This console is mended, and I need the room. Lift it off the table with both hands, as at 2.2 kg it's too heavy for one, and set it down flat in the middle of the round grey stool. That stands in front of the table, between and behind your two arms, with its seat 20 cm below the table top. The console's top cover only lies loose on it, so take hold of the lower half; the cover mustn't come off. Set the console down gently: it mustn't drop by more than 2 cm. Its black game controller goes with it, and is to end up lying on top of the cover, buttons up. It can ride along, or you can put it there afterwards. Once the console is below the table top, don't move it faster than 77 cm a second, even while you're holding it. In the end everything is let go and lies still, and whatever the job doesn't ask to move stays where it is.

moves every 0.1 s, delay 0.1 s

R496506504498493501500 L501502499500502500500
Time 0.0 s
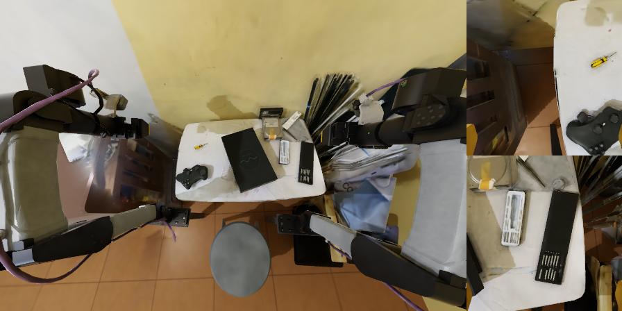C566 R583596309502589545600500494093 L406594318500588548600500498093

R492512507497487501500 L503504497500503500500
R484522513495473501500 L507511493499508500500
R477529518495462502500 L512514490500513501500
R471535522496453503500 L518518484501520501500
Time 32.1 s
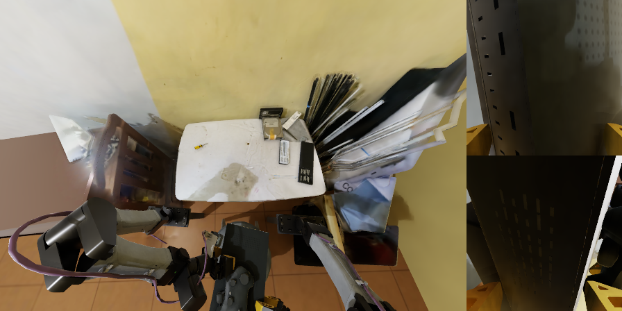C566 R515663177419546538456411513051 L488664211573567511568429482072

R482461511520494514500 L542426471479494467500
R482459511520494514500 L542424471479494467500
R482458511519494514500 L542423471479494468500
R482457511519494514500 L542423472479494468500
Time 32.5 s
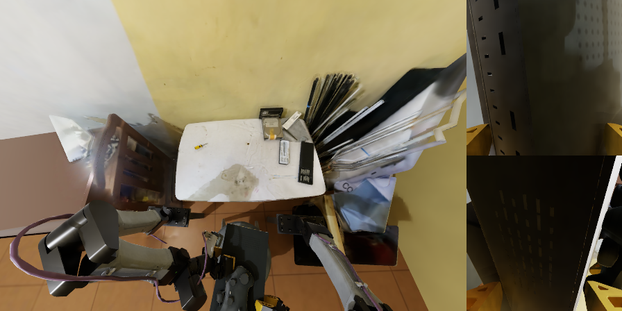C566 R515664177419545538456411513051 L488665211573567511568429481072

R482457511519494514500 L542423472479494468500
R482457511519494514500 L542423472479494468500
R482457511519494515500 L542423472479494468500
R482457511519494514500 L542423472479494468500
R482457511519494514500 L542423472479494468500
R481458510519494515500 L544421471478494466500
R480459510519493516500 L545419469477493465500
R480463509519493516500 L546422468476493465500
R480466509519493516500 L546424467475493464500
R480471510519493516500 L547428467475492464500
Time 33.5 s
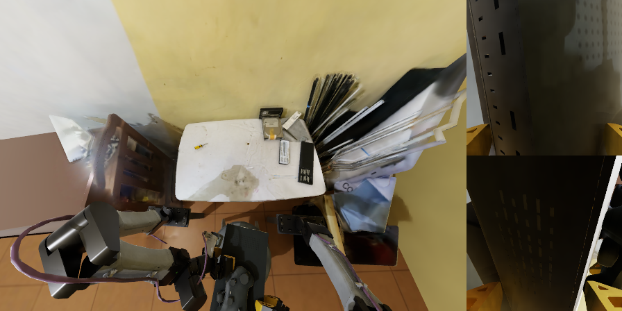C566 R515665177419546537456411513051 L488667210573567511568429482072

R480475511520493516500 L547431466475492464500
R481479512520493516500 L548434466475492464500
R482482514521492516500 L549437466475492463500
R482483516521492516500 L549438467475492463500
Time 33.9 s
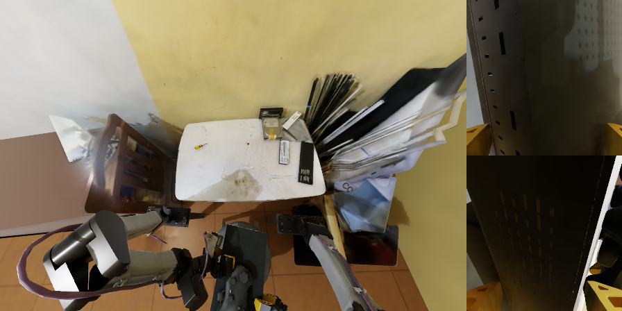C566 R515671176419545537456411514051 L487673209573568511568429483072

R483483516521492516500 L550439466475492463500
R483483516521493516500 L550439466475492463500
R483483516521493516500 L551440465475492463500
R483484517521493516500 L551440466475492463500
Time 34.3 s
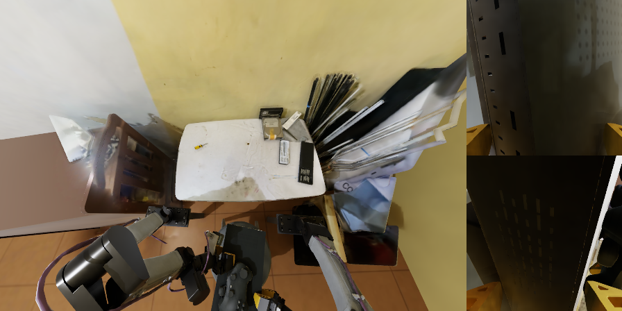C566 R515678177419545537456411513051 L487679210573567512568429483072

R483484517521492516500 L551441466475492463500
R483485517521493516500 L552441466475492463500
R483486516521493516500 L554442465475492463505
R482487514521493516500 L555442463474492463500
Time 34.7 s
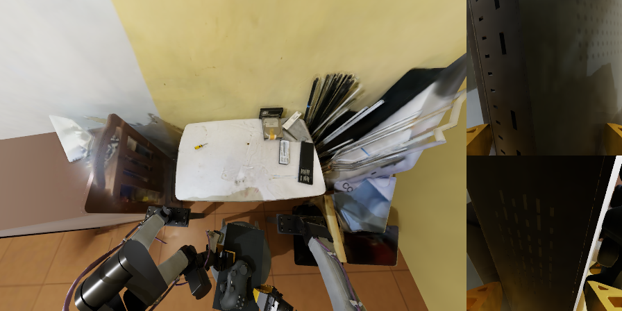C566 R515686177418545536456411512051 L487687210573567513568429483072

R482487512520493516500 L557442461474492462500
R481486511519494515500 L558442460474493462500
R481485510519494515500 L559443459474493463500
R481483510519494515500 L559442459474493463505
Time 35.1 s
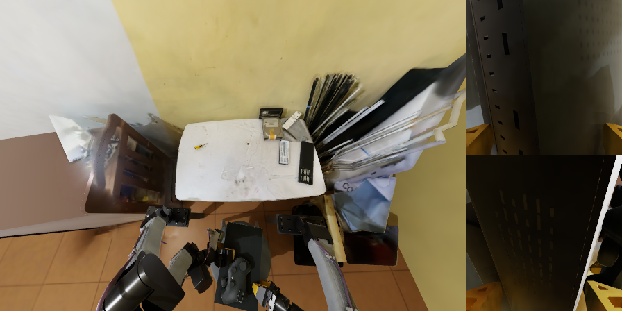C566 R515695178418544536457410511051 L487695211573567513568429483070

R481483510519494515500 L559441459475493463500
R481480510519494515500 L559439459475493464500
R482478511520494514500 L559437459475493464500
R482475511519494514500 L558435460476493465500
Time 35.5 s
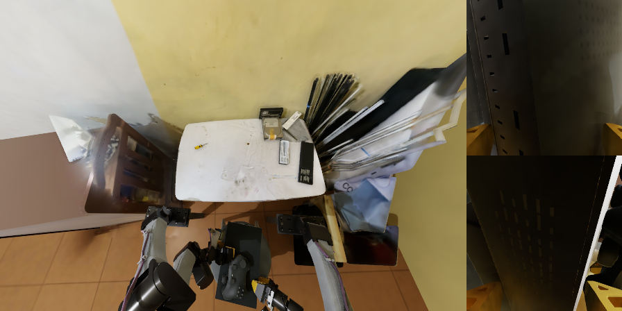C566 R515701178417543536458410510051 L487701211573567513568429483070

R482474511519494514500 L558434460476493465500
R483477510516495513500 L555440463478493467500
R484482508514496511500 L552446466480494470500
R488489507510498508500 L544460473485494476500
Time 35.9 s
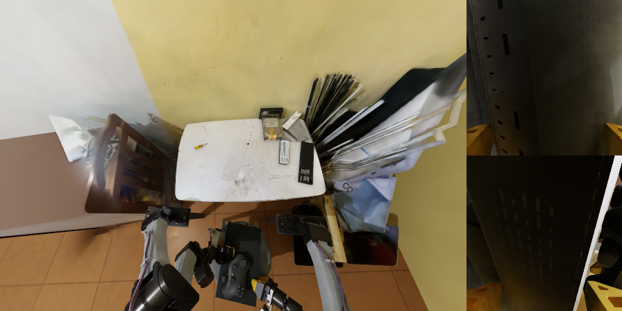C566 R515703178417543536457410509051 L487703211573567513568429482070

R491496506506499506500 L535473481490495482500
R495503504503501503500 L525485489494496488500
R499511503500502500500 L514498497499497495500
R498510503 L514497495499498495500
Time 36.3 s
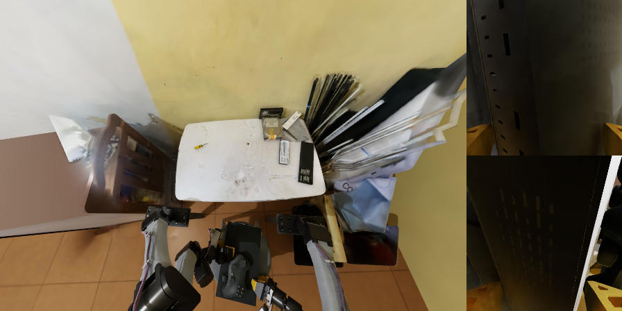C566 R515704178417543536457410508051 L487703211574566513567428482070

R498510503 L515497495499498495500
R498510503 L515496495499498496500
R498510503 L515496495498498496500
R498510503 L515496495498498496500
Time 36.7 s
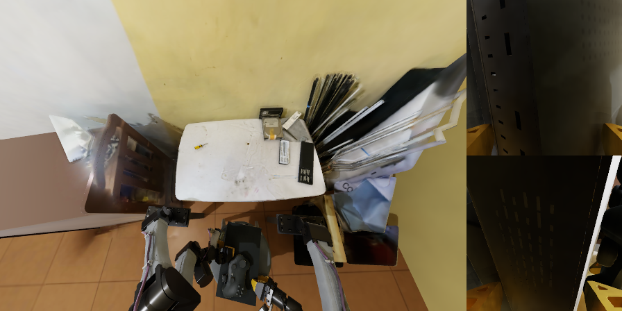C566 R515704178417542536457410508051 L487703211574565514567428482069

R498510503 L515496495498498496500
R498510503 L515496495498498496500
R498510503 L515496495498498496500
R499506502500501500525 L507499497499499498524
R500501500500500500525 L500502500500500500524
R503499500501500500515 L497501501500500500515
R505497501 L495498502
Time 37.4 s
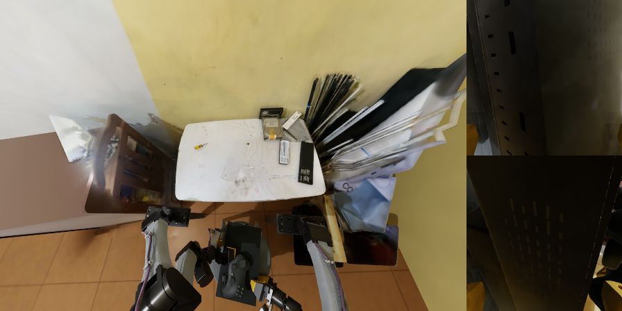C566 R515705177417544535457410511075 L486704211574566514567429481092

R515496498503500500500 L489495502501501499500
R524495494504500500500 L482494504503502499500
R527488495506502500500 L483483504504502498500
R526483502508505500500 L487471504504501497500
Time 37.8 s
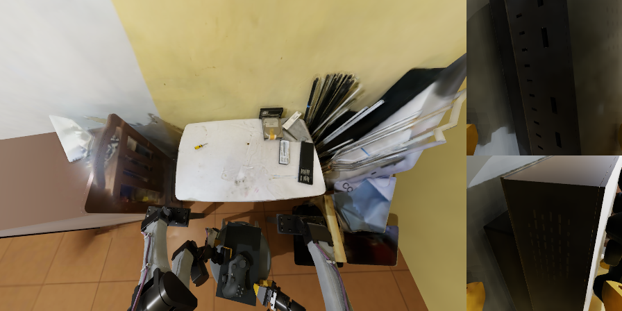C566 R522705171416546530457411515075 L479705211572568512568432474092

R515469514510507500500 L495459504503499496500
R507457520511506501500 L503450503502497495500
R502451520511505501500 L505454505502496495500
R500444513508504501500 L502461509504496497500
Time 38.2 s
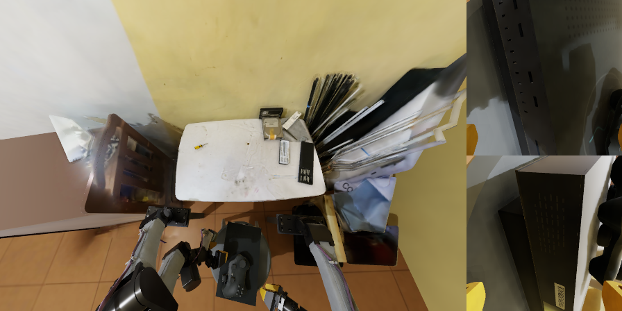C566 R526699172418545536457411514075 L478692209575566507566429474092

R499451509507502501500 L499473513506496499500
R499461512508502501500 L499481514507496499500
R499473514509501500500 L501487511505496498500
R499480514509501500500 L502490510504496498500
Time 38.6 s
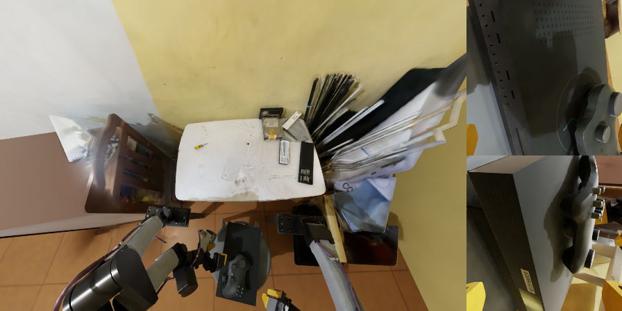C566 R526690171418545536458411516075 L477688210574567509566431472092

R499482512508501500500 L504490509503496497500
R499482510507501500500 L506488507502496496500
R499482509507501501500 L506488506501496496500
R498482509507501501500 L506488505501496496500
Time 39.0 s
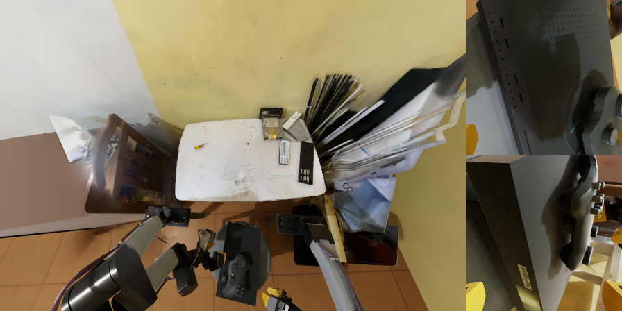C566 R526690172419545537457411515075 L476688211573568510568433470092

R498482509507501501500 L506488505501496496500
R498482508507501501500 L507488505501496495500
R498482508507500501500 L507488505501496495500
R498483507506500501500 L507487504500496495500
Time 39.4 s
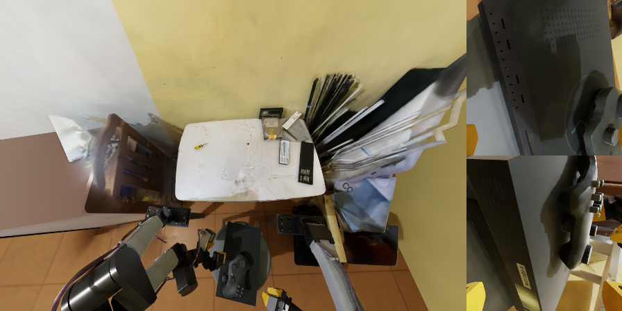C566 R526690173419545537458411515075 L475688211572568511568433470092

R498483507506500500500 L507488504500496495500
R498483507506500501500 L507488504500496495500
R498483507506500501500 L507487504500496495500
R498483507506500500500 L507487504500496495500
R498483507506500500500 L507488504500496495500
R498483507506500501500 L507487504500496495500
R498483507506500501500 L508487504500496495500
R498483506506500501500 L508487504500496495500
R498483506506500501500 L508487504500496495500
R498483506506500501500 L507487503500496495500
R498483506506500501500 L507487503500496495500
R498483506506500501500 L506489503501496496500
R498484506506500501500 L505492505501496497500
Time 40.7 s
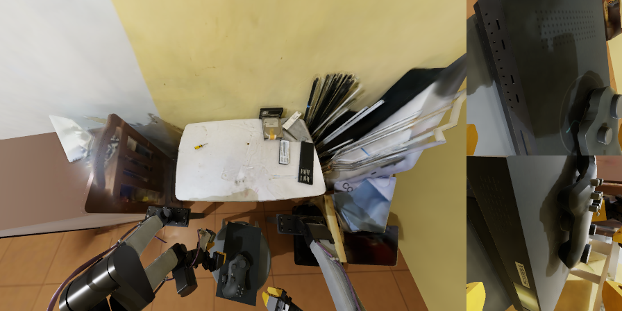C566 R526689173419544538458411514075 L476687211573567511567432471092

R498486506505500501500 L505493504501496497500
R498490505504500501500 L506492503500497496500
R498493505504500501500 L506492502500497496500
R498494505504500501500 L506492502500497496500
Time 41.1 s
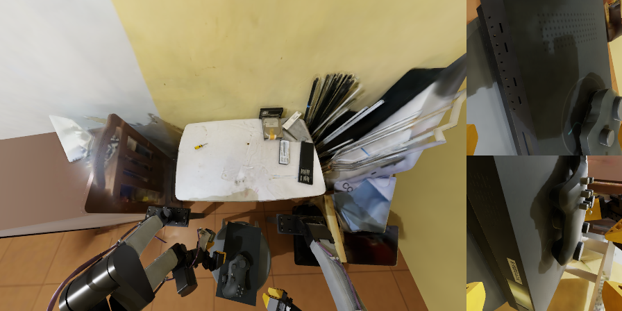C566 R526687173419544538457410513075 L476687212573568512567432470092

R498494505504500501500 L506492503501497497500
R499494505504500501500 L506492503501497497500
R498494504504500501500 L506492503500497496500
R498495504504500501500 L506492501500497496500
R498495504503500501500 L506492502500497496500
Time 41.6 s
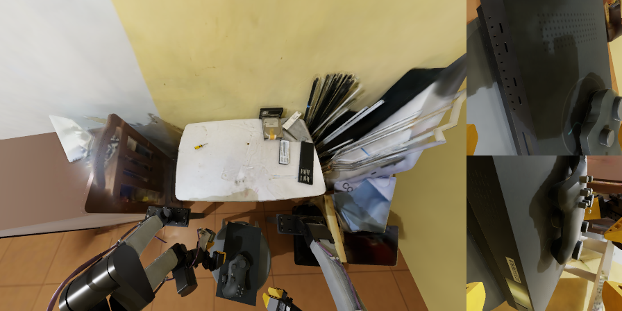C566 R526687173419544539458410512075 L476687212573568512567432470092

R498495504503500501500 L506492502500497497500
R498495504503500501500 L506492502500497497500
R498495503503500501500 L506492502500497496500
R498495503503500501500 L506492501500497496500
R499495503 L506492501500497496500
R499496502 L506492502500497496500
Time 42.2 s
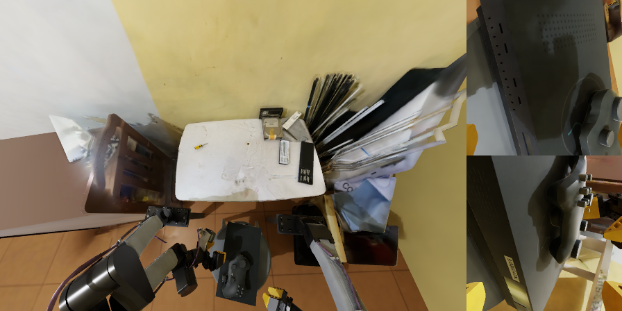C566 R526687174419543539458410512075 L476687212573567512567432470092

done
